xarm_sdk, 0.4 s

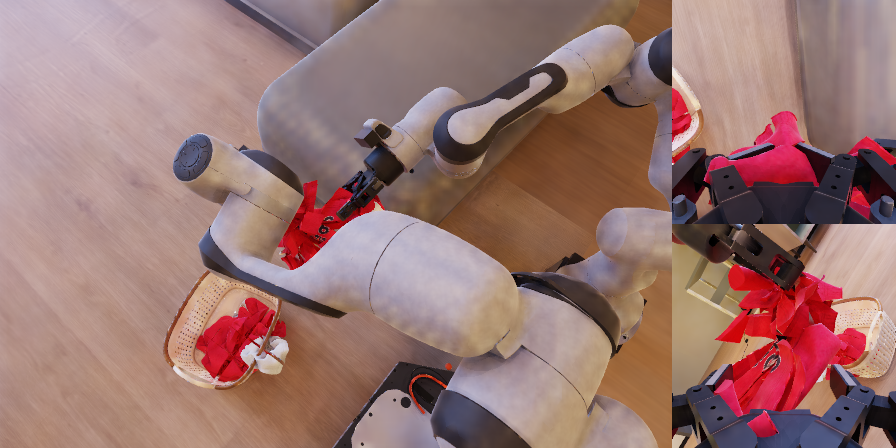R 532 94 422, 14 94 -32, 52 -34 -78, 85. L 618 162 412, -6 -34 -94, -17 -92 34, 14. Camera 284 387 1200, 27 -31 -91, -76 -65 0
right.set_servo_cartesian([532.0, 93.8, 422.4, -112.3, -32.4, 3.9])
right.set_gripper_position(849)
left.set_servo_cartesian([617.6, 161.6, 411.9, 159.9, 0.2, -10.2])
left.set_gripper_position(136)

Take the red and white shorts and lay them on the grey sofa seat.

right.set_servo_cartesian([545.1, 129.3, 410.5, -111.7, -32.7, 2.1])
left.set_gripper_position(1)
